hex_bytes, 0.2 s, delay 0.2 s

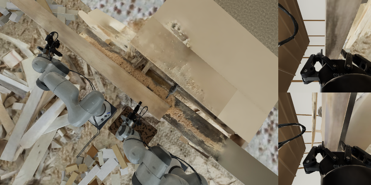R 10 1076 59, 53 12 84, -6 99 -11, 72. L -792 1070 703, 33 0 95, 0 100 0, 76. Camera 1094, 0 99 14, 100 0 0

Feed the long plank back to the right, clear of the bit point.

8037E780389183A7FD56A800800800800800800507
